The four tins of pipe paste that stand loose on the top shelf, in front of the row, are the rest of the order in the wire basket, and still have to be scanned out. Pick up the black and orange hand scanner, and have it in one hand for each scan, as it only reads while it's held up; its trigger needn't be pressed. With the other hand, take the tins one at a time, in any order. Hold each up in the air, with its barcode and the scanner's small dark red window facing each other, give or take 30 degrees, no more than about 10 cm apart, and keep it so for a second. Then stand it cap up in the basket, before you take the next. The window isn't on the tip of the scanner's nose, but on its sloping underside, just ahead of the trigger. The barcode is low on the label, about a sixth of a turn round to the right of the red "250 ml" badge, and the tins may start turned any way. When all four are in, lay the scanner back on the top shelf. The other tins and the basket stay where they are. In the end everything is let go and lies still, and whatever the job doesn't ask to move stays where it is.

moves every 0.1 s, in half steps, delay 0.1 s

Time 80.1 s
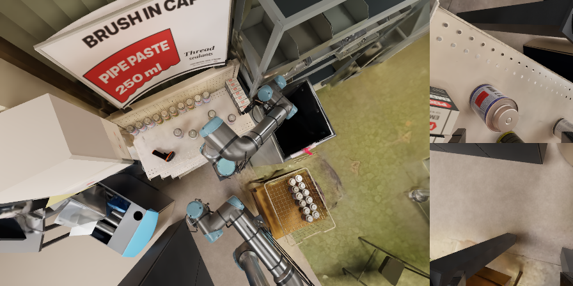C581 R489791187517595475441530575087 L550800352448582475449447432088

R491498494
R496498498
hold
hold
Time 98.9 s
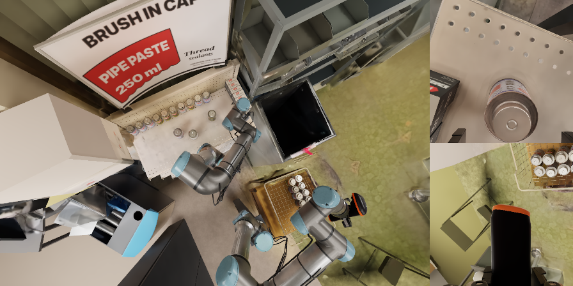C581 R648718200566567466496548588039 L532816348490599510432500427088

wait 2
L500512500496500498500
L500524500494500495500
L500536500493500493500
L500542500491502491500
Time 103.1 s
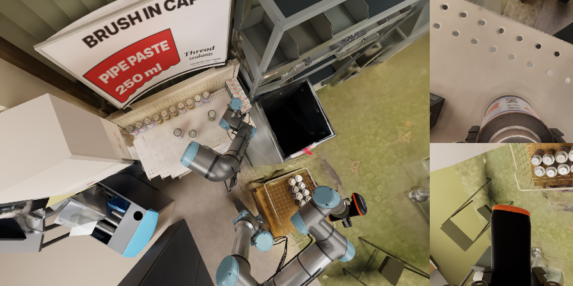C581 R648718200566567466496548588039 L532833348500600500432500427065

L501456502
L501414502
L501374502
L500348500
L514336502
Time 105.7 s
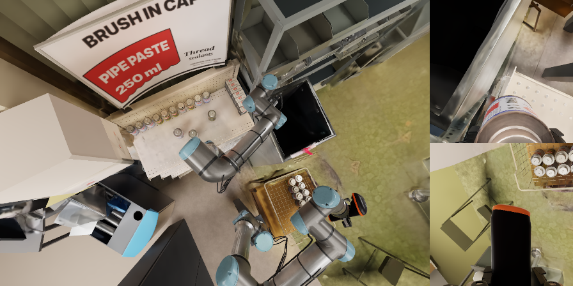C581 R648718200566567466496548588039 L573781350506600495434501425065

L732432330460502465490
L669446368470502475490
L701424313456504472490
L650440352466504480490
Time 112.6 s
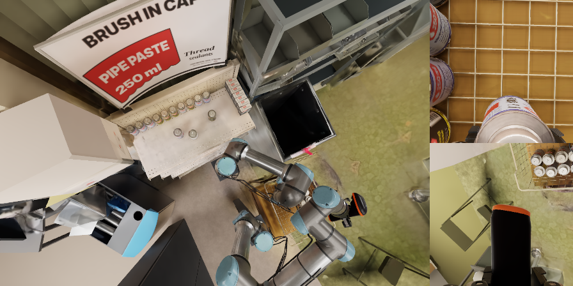C581 R648718200566567466496548588039 L653924209496599490406493467065

L496506501
L497504500
hold
hold
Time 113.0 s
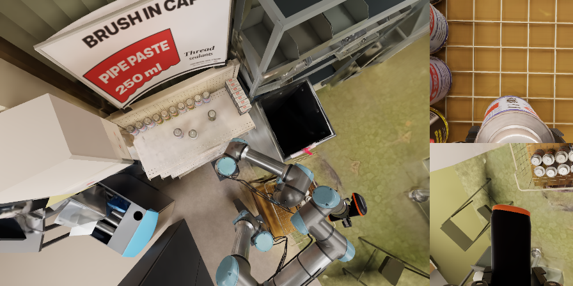C581 R648718200566567466496548588039 L652925209496599491406493467065

hold
L502500499
L502502499
L502504499
L502506499
L500506500
L500508500
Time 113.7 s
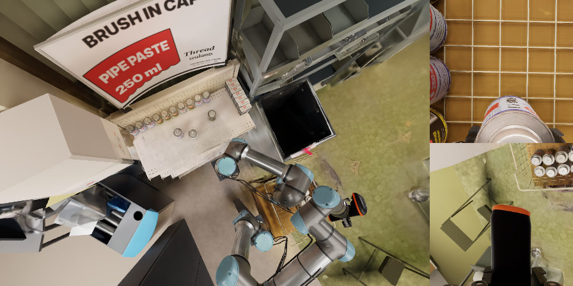C581 R648718200566567466496548588039 L652926209496599491406493467065

L500506500
L500506500
L502506499
L502506499
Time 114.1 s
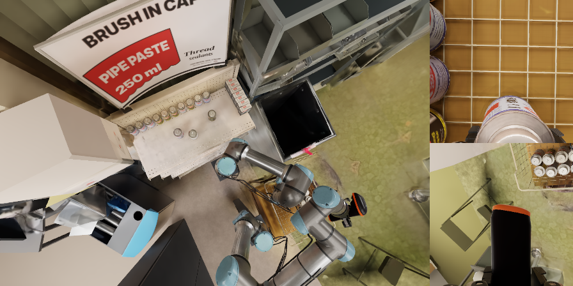C581 R648718200566567466496548588039 L652927209496599491406493467065

L502506499
L502508499
L502508499
L500508500
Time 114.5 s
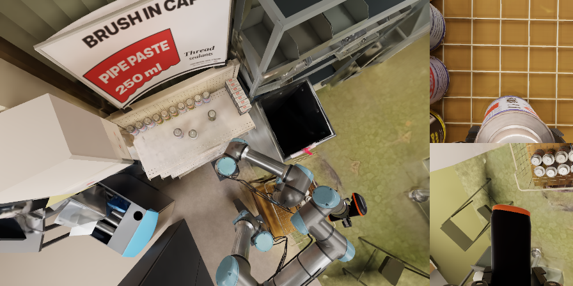C581 R648718200566567466496548588039 L652927209496599491406493467065

L500508500
L500508500
L502508499
L502508499
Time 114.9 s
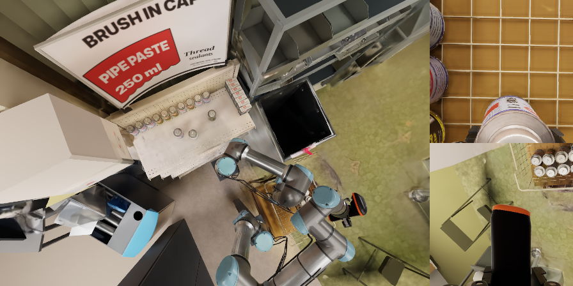C581 R648718200566567466496548588039 L652928209496599491406493467065

L502508499
L502506499
L500506500
L500500500
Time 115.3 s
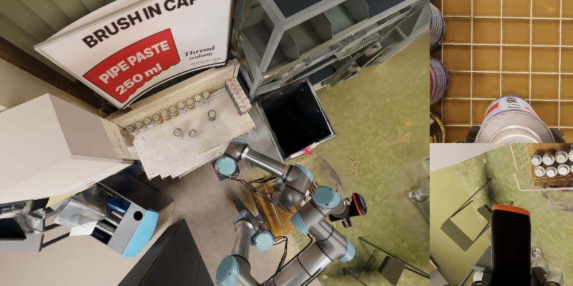C581 R648718200566567466496548588039 L652929209496599491406493467065

hold
L500498500
hold
L500498500500500500523
L500496500500500500523
L500494500500500500523
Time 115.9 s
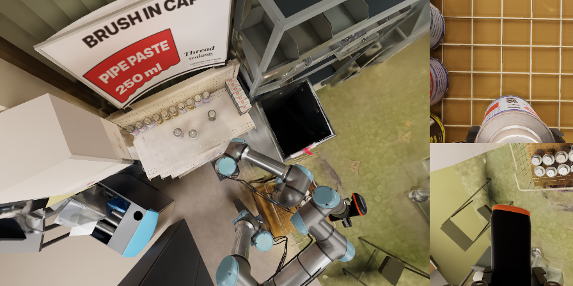C581 R648718200566567466496548588039 L653929209496599490406493467065

L500492500500500500523
L501446504500500500522
L504400509500500500506
L503358515
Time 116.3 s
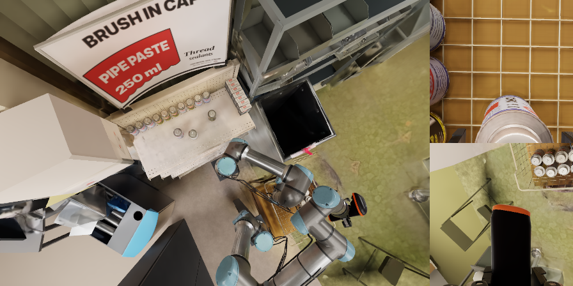C581 R648718200566567466496548588039 L652927209496599491406493467088

L505330521
L500316527
L497356524
L494354529
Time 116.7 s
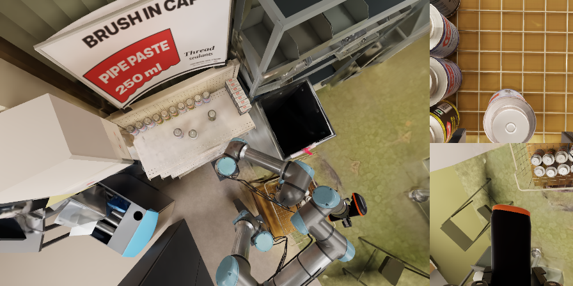C581 R648718200566567466496548588039 L653909211496599491406493468088

L487352536
L481338546
L477326553
L480366544
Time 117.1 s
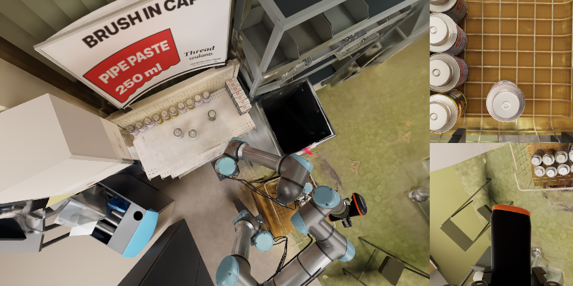C581 R648718200566567466496548588039 L652890215496599491406493468088

L478362548
L476358549500504500500
L474342553502508499500
L472328557502514499500
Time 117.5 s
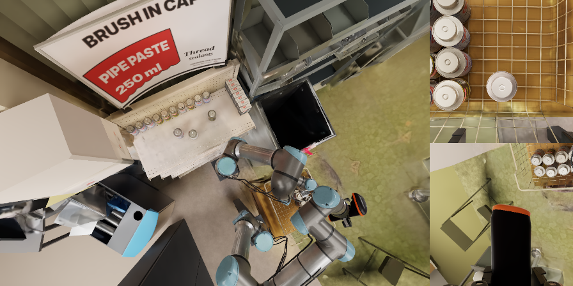C581 R648718200566567466496548588039 L649873220496599491406493468088

L476366546502512499500
L476362549503514498500
L474358550503516498500
L473344556503518498500
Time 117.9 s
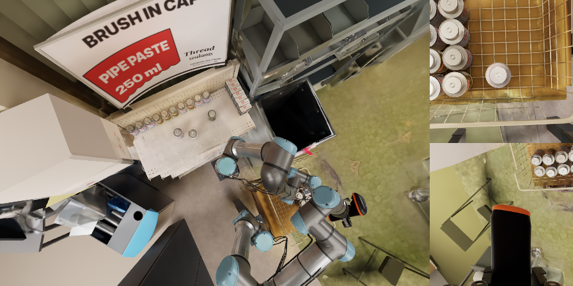C581 R648718200566567466496548588039 L647855226496600492404494473088

L469332564503520498500
L476368552503516498500
L475364555503516498500
L472364564503518498500
